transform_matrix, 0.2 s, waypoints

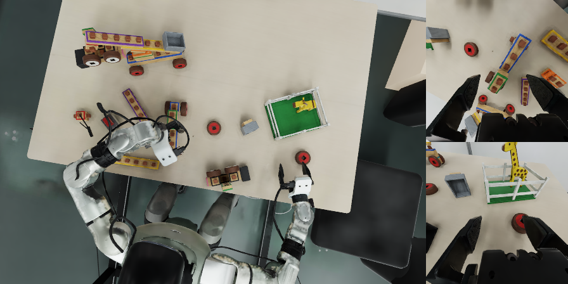R 317 -319 60, 87 28 -41, 33 -94 4, 71. L 308 97 144, 11 -19 -98, -60 77 -22, 82. Camera 268 -50 935, 7 1 -100, 25 -97 0
right matrix: 0.377 0.327 0.867 0.317 0.166 -0.944 0.284 -0.319 0.911 0.037 -0.410 0.060; gripper: 0.071
left matrix: -0.793 -0.600 0.106 0.308 -0.609 0.770 -0.191 0.097 0.033 -0.216 -0.976 0.144; gripper: 0.082

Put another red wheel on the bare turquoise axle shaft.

right matrix: 0.473 0.151 0.868 0.318 0.078 -0.988 0.129 -0.359 0.877 0.007 -0.480 0.043; gripper: 0.072
left matrix: -0.883 -0.462 0.085 0.303 -0.469 0.875 -0.117 0.098 -0.020 -0.144 -0.989 0.129
